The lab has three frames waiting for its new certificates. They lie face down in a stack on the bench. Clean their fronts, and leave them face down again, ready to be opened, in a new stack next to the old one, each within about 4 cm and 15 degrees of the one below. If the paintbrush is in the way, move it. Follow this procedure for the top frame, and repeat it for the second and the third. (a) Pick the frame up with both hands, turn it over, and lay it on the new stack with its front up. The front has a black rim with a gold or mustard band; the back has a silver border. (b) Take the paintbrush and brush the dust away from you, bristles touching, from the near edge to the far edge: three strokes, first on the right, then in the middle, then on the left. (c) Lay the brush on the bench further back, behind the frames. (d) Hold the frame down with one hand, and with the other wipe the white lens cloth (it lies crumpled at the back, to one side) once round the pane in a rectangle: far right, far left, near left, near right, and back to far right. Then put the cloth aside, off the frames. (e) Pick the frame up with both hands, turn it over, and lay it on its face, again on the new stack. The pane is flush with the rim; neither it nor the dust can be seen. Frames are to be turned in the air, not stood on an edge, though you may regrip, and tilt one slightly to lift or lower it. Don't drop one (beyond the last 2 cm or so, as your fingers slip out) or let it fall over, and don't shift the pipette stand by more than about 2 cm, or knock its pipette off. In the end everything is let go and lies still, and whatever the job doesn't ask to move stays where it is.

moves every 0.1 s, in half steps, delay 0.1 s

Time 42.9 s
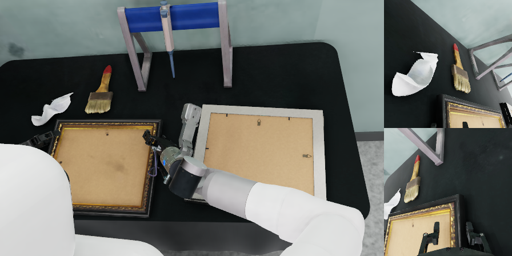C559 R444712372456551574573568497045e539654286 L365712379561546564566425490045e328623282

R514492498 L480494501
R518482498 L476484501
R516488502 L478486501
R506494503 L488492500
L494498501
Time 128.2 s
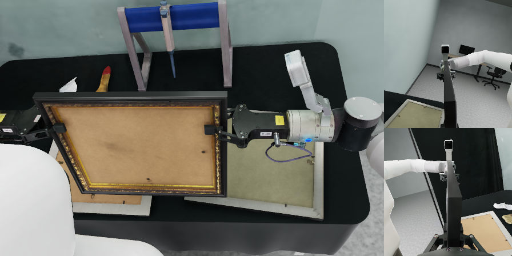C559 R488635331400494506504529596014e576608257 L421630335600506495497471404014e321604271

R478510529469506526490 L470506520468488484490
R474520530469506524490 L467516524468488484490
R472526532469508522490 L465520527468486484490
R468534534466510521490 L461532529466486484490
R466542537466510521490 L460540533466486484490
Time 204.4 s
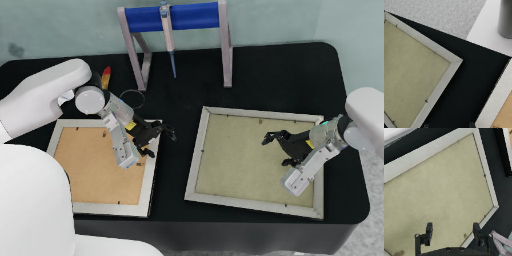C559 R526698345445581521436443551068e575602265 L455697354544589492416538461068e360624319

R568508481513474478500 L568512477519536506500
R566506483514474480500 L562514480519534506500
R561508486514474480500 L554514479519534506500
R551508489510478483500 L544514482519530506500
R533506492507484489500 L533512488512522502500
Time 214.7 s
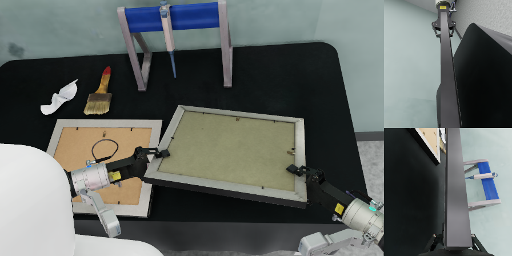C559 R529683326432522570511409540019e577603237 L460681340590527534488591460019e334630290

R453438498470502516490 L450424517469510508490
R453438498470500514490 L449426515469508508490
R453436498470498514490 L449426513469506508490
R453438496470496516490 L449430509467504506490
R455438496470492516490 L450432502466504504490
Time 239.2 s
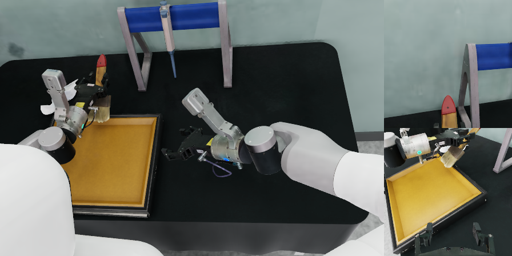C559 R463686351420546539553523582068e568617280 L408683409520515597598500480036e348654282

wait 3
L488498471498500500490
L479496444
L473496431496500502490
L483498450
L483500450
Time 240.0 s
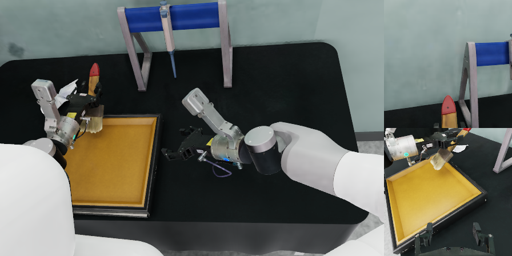C559 R463686351420546539553523582068e568617280 L403682399519517597598500480036e341650276

L478500440
L473504431498500500490
L481504450
L481506450
L478506440498500500490
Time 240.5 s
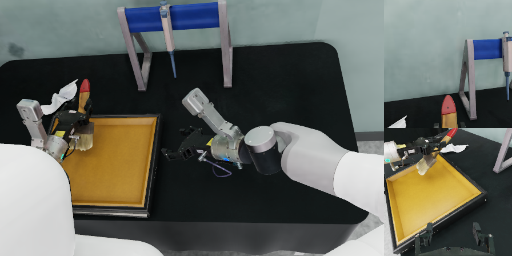C559 R463686351420546539553523582068e568617280 L398682385519518597598500481036e333643268

L475510429
L483508450
L481510450496502501490
L478508440
L473514431
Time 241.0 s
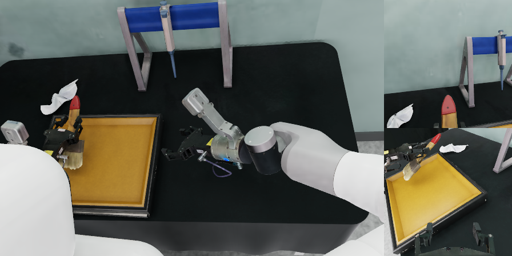C559 R463686351420546539553523582068e568617280 L393683371519519596598499480036e327634262

L483514450
L485522449494500503490
L480526442
L479532432494502503490
L486526453
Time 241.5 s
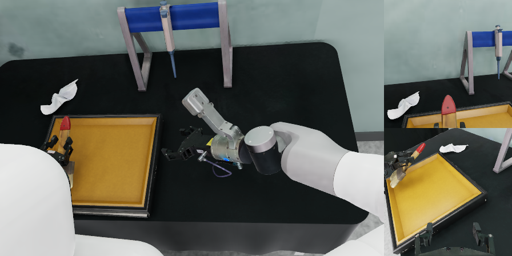C559 R463686351420546539553523582068e568617280 L387687358519521596598500481036e323625260

L496524482
L500526498
L502522530
L504510560
L502498576
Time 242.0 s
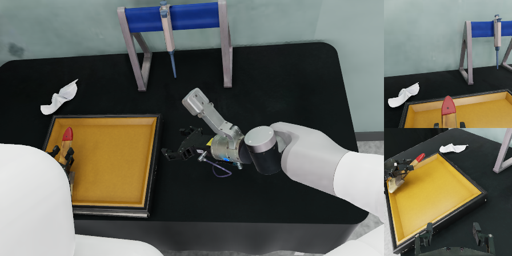C559 R463686351420546539553523582068e568617280 L387693357520524595598500480036e324627259

L502494580
L504496580
L504496578e526550513
L502496578
L500496579
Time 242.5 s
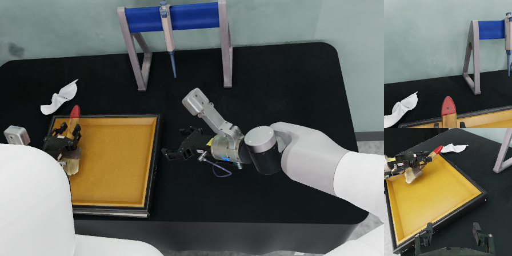C559 R463686351420546539553523582068e568617280 L388693375520524595598501479036e329637262

L502496578
L504496578
L504498578
L506498576
L506498576
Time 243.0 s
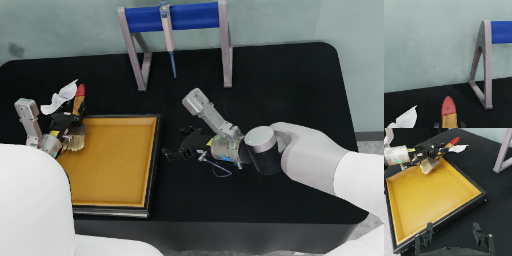C559 R463686351420546539553523582068e568617280 L389694394519523595598500480036e336647270

L506498578
L506500578
L506500576
L506500576
L506498576
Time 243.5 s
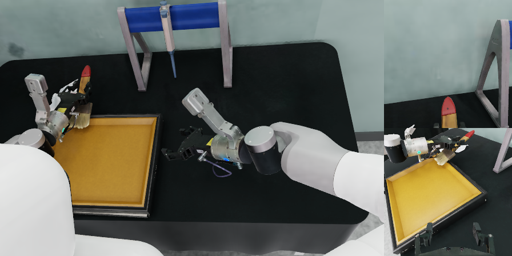C559 R463686351420546539553523582068e568617280 L390694413519523595598500480036e345652281

L506468544
L503438510
L499448496486496500490
L497474494470494502490
L505476505468494504490
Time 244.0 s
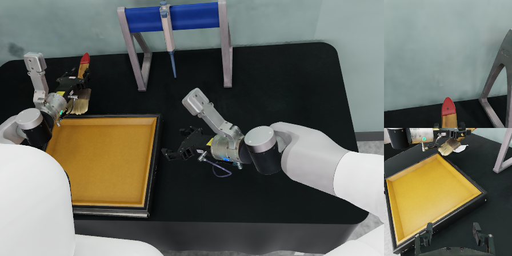C559 R463686351420546539553523582068e568617280 L390688419517532593598499482036e347650288

L502472518468492504490
L504474534468492502490
L508474543468492502490
L507484558466492502490
L511490569466492502490
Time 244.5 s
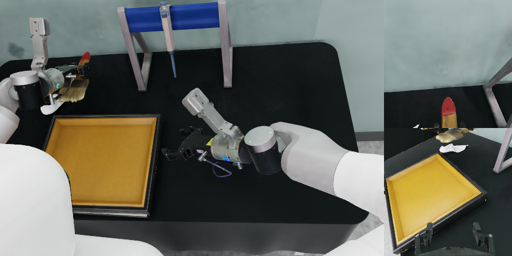C559 R463686351420546539553523582068e568617280 L390686424509561579599498490036e352645299

L516516562476494503490
L521538552486496502490
L515556538486496504490
L512560519498498502490
L512562502510500501490
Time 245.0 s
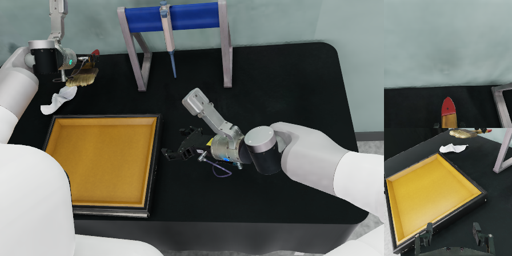C559 R463686351420546539553523582068e568617280 L393693437504574567600499495036e368639315

L508582485510502501490
L508558487506502501490
L506554487516504500490
L507560491530506500490
L501564480516504502490
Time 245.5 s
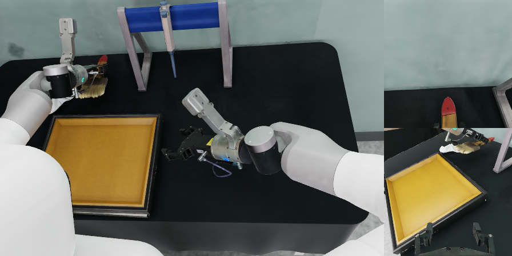C559 R463686351420546539553523582068e568617280 L395706437506562578600499493036e370645312

L497550478
L503532490
L503530492
L503520494
L504508498500502500521
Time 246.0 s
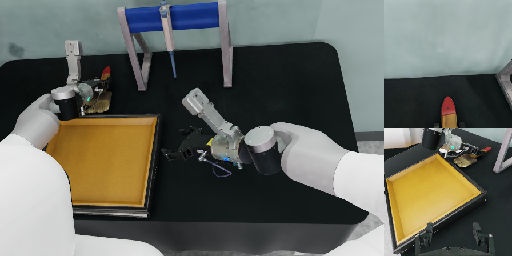C559 R463686351420546539553523582068e568617280 L395716433506559580600500492036e371649308

L502506500500502500521
L502504500500500502519
L502502500500500502505
hold
hold
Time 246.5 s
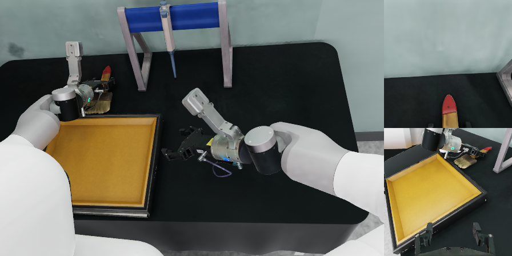C559 R463686351420546539553523582068e568617280 L395717433506559580600500492055e371650308

hold
L501452492500500500514
L500404484500500500514
L497422492504500499510
L496472499e491506489
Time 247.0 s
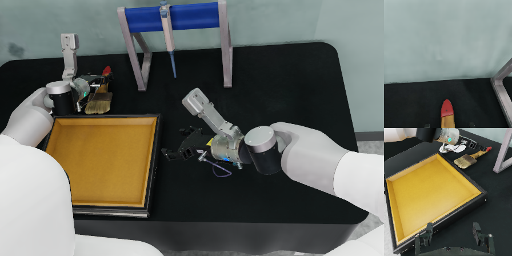C559 R463686351420546539553523582068e568617280 L395706431506559580600500492067e365649306

L498504496
L500502498
hold
hold
hold
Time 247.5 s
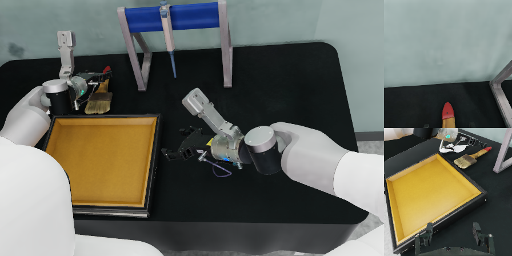C559 R463686351420546539553523582068e567617281 L395705431506558581600500492068e363649304

R482500500505492495500 L482484482492508501500
R462502501509484493500 L463466466484516502500
R456500502509482493500 L447456469484516504500
R460506503509484493500 L446466469488512504500
R462508503509484493500 L441476465492510503500
R460510501507482493500 L436484460490510503500
